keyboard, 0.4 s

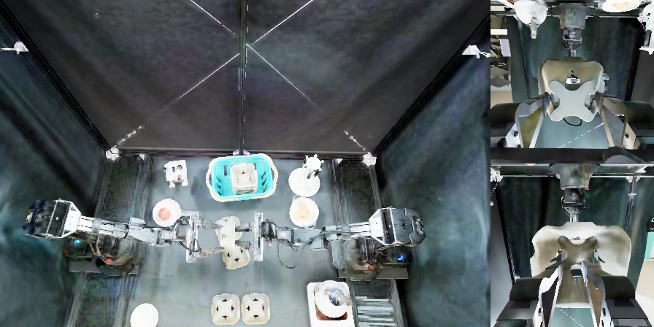R -26 997 228, -100 1 3, -3 1 -100, 23. L -57 1007 222, 100 -1 -1, 1 1 100, 56. Camera 1254, 2 90 44, 100 -2 0

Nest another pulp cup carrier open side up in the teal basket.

R> f1 x1 L> x35
